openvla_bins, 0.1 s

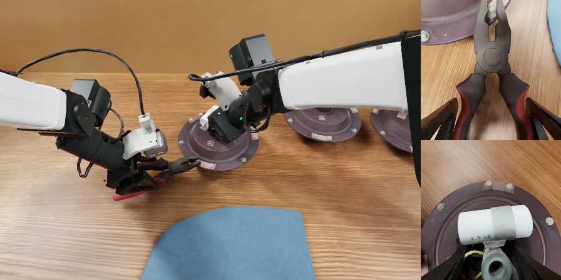R 18 -30 624, -43 21 88, 69 -56 47, 38. L -120 70 596, 60 43 67, 21 72 -66, 68. Camera 531, -1 -67 -74

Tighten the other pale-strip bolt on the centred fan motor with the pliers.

128 128 128 128 128 128 86 128 130 129 130 133 123 169
